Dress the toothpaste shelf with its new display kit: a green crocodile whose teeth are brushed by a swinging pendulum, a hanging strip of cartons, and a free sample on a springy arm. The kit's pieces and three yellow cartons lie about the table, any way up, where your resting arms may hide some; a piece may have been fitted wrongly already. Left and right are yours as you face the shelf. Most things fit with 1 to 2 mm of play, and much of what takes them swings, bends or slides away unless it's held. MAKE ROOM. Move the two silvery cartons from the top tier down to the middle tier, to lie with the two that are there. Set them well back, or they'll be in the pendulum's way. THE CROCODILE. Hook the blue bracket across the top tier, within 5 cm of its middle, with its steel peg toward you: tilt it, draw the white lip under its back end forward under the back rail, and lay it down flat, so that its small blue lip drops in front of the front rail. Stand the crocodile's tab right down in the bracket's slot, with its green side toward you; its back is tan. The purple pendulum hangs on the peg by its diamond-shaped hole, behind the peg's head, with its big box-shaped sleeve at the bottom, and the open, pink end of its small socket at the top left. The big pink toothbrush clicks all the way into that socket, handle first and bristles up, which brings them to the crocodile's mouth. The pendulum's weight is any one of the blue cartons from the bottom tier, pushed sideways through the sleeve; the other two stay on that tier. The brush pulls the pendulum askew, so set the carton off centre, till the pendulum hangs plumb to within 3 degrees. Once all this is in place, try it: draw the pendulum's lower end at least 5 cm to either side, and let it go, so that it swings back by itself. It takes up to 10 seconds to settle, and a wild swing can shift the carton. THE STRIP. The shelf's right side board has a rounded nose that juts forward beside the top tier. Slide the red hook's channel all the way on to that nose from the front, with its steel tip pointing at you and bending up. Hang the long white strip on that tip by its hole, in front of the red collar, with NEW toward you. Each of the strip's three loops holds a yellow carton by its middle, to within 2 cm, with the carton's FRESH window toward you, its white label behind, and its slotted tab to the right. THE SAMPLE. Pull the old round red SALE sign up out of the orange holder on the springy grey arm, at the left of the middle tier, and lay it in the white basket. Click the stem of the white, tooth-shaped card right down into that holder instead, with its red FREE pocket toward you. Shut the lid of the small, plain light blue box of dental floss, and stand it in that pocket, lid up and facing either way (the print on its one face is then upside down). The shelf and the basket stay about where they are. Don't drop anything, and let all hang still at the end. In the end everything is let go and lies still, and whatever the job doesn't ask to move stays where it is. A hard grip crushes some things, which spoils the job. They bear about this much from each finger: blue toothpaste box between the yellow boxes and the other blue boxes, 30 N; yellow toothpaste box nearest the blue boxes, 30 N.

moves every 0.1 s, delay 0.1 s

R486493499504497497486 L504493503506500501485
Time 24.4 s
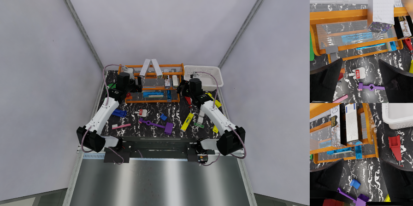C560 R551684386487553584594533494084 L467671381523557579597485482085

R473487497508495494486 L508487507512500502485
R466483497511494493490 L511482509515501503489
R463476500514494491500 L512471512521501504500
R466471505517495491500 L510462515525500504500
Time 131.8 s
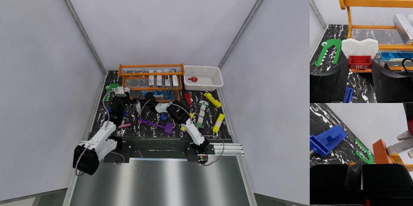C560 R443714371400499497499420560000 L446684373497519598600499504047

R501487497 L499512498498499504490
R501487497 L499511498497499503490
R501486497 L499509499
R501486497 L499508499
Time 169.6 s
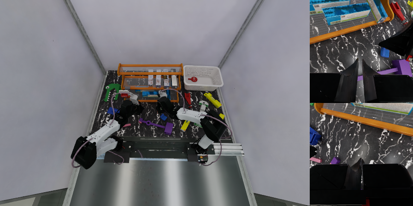C560 R501719364455564562589531533000 L478708356553552567585470457004

R517495481477522502500 L541515495485523489500
R519496481476522501500 L541514495485523489500
R519496480476522501500 L541514494485523489500
R520496480476522501500 L541514492485523489500
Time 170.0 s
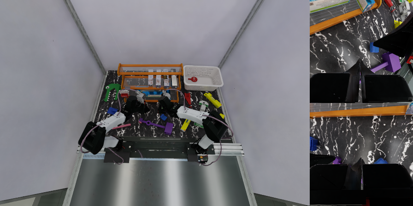C560 R506720362467575557593536508000 L489714357569557545572455448000

R522497481476523501500 L540514491484523489500
R523499480476523500500 L539514489484523489500
R522499479475523500500 L539514489483523489500
R521500477475523500500 L539515487483524489500
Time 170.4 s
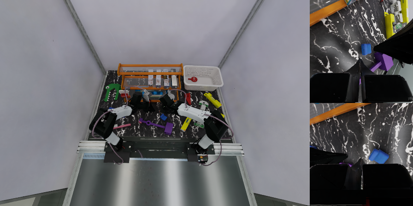C560 R513721360478584549592535482000 L500720359580557522558440445000

R520502475474522500500 L539516485482525490500
R520504474473522500500 L537517483482525490500
R520506473472522499500 L524511482486519493500
R520506472471522499500 L511506480490513495500
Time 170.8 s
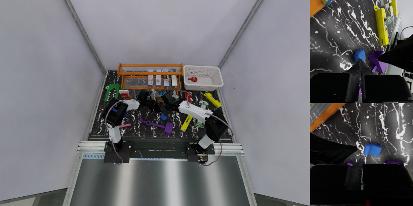C560 R519721357486591539585531457000 L512726361586550498540428444000

R520505471471522499500 L501502480492508498500
R520504470471522500500 L498503484492505500500
R517505471472523499500 L497504485493504501500
R514507471472523499500 L498505487494503501500
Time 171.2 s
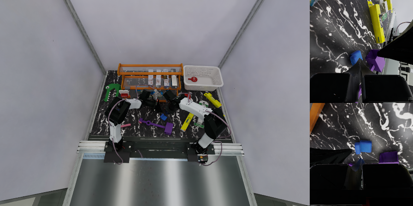C560 R526724354492597523573521435000 L514726359588547491534425444000

R505512474477520498500 L498505488494503501500
R499514477481516497500 L498504488495503500500
R495513480485512497500 L498504488495503500500
R494510483488510497500 L498504488495503500500
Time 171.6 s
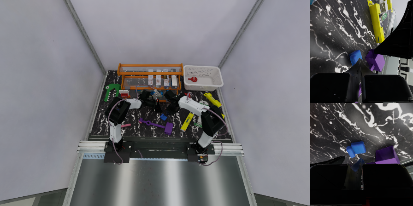C560 R528729351497600509561509421000 L514726359588547490535425444000

R493507484490508498500 L498505488495503501500
R492504484491506498500 L498505488495503501500
R492504485492506498500 L498505489495503501500
R493504486492505498500 L498505489495502501500
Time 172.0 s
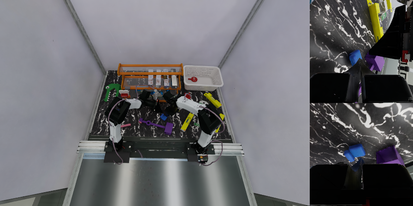C560 R528732350499600505555505417000 L514726358588547490534424444000

R493505487492505498500 L498505490495502501500
R495502487493504498500 L498505490496502501500
R496500488493503498500 L498505490496502501500
R497497487494502499500 L498505490496502501500
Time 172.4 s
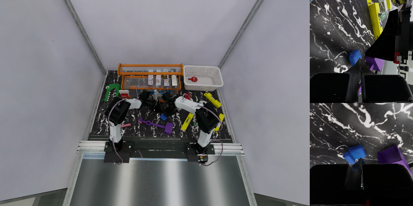C560 R526735350500600504553503415000 L514726358588547489534424445000

R497497487494502499500 L498505490496502501500
R498497486494502498500 L498505490496502501500
R499497486493502498500 L498505490496502501500
R499497486493501498500 L498505491496502501500
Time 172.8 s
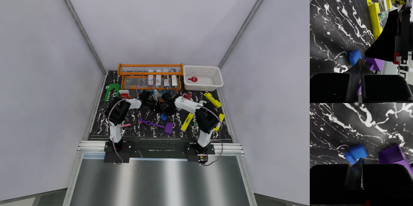C560 R526735350500600504552503414000 L514726358588547489534424445000

R499497486493501498500 L498505492496502501500
R500497485493501498500 L498505493497501501500
R500497485493501498500 L498505495
R500498485493501498500 L499505496
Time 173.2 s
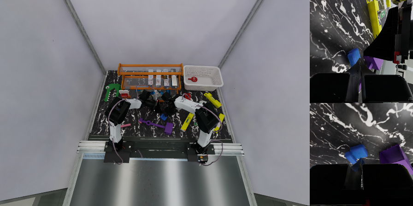C560 R526735351500600504552504414000 L514726357588547487533423446000

R500498485493501498500 L499505496
R500497485493501498500 L499505496
R500497485493501498500 L498505496
R500497485493501498500 L498505496
R500497485493501498500 L498505496
R500497485493501498500 L499504497
R500498485493501498500 L499504497
R500498486494501498500 L499503497
R502499486494501498500 L499503497
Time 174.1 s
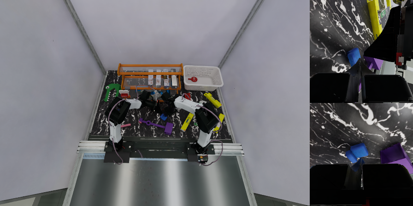C560 R525734351500600504551504414000 L514726357587547487533422446000

R503500487494500498500 L499503498
R503500488494500498500 L499503498
R503500489494500498500 L499502498
R503500489495500499500 L499502498
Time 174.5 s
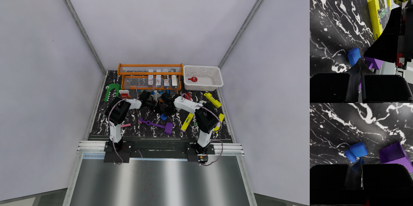C560 R525734350500600503551503414000 L514726356587547487534422447000

R503499489495500499500 L499502498
R503499489495500499500 L499502498
R503499489495500499500 L499502498
R503499489495500499500 L499502498
R503499489495500499500 L500502499
R503499489495500499500
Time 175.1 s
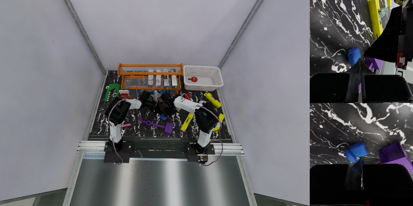C560 R525734350500600503551502414000 L513727356587547487534422447000

R503499490496500499500
R503499492497500499500
R501499495
R501499497
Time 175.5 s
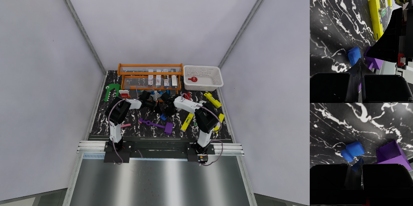C560 R525734348501600500551499414000 L513727356587547486534422447000

R501499497
R501499498
R500499498
R501499498
R500499498
hold
R500499498
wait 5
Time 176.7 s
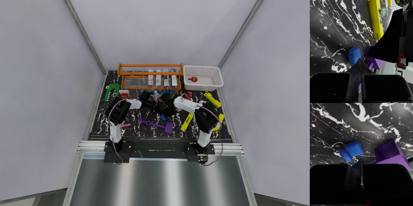C560 R525734347501600499551498414000 L513727356587547486534422447000

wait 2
R497505503 L502501500
R494511505501500501500 L504503500
R493517505 L506506499501500499500
R492523504500500500500 L507507499
R497526501499500498500 L507507500
R503527497498500497500 L507507499
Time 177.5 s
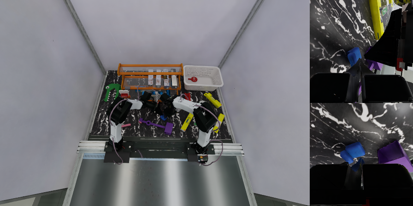C560 R524737348501600499551499414000 L515729355587547485533422447000

R508526494497500496500 L501513501
R512527491496500494500 L496518503501497501500
R511522492496500495500 L491521504500497502500
R509518494497500496500 L489521505499497504500
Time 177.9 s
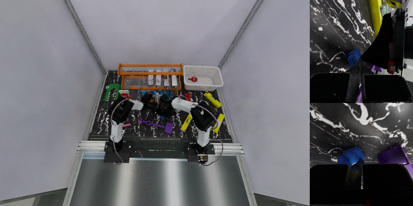C560 R524741347502600498551497414000 L517731354588545484531421447000

R509518494497500496500 L487525503498496506500
R509518494497500496500 L484529503498495507500
R509518494497500496500 L482532503497494509500
R509518494497500496500 L480536502497494511500
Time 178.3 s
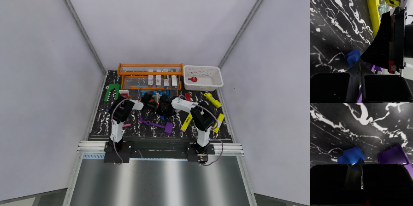C560 R524741347502600498551497414000 L517731354588543482528420447000

R509518494497500496500 L479539501496493512500
R510518494497500496500 L477542500495493513500
R510518493497500495500 L477542500496493513500
R510518493497500495500 L478541500496492514500
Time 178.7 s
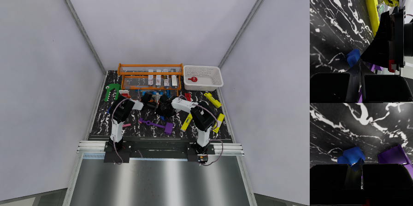C560 R524741347502600498551497414000 L517731354589541480525419447000

R510518493497500495500 L478541500496492514500
R510518493497500495500 L478542500496492515500
R510518493497500495500 L478531501496493514500
R510518493497500495500 L478520502496493512500
R510518493497500495500 L479509505498493511500
R510518493497500495500 L481499508499493509500
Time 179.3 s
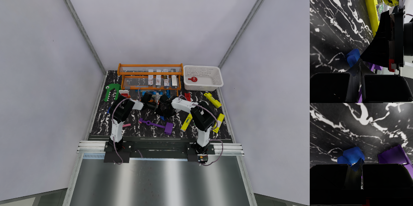C560 R524741347502600498551497414000 L516731353589541480526419448000

R510506494498501497500 L484489513503494507500
R510495495498502498500 L488479518506494504500
R508491497499502498500 L491480519507495503500
R507488498500502499500 L494481518508496502500
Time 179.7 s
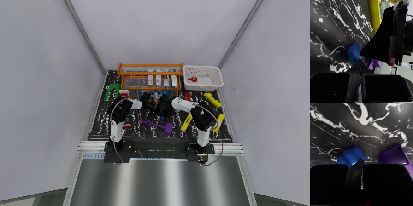C560 R524741347502600498551497414000 L513730353587545480531418452000

R506485499 L496485515508496501500
R504483501502501501500 L496489513507496501500
R501480504503502502500 L496489513507496501500
R499478506504501503500 L496489512507497501500
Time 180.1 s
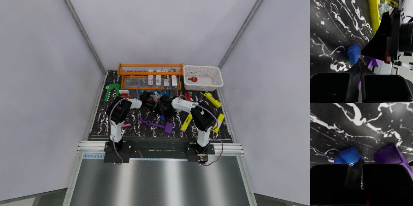C560 R525740345504600495550494414000 L513729354587546481532419451000

R499478507504501503500 L496489512507497500500
R498481507504501503500 L497488513507497500500
R498482508504501503500 L497488514507496500500
R497484508504501503500 L497488513507496500500
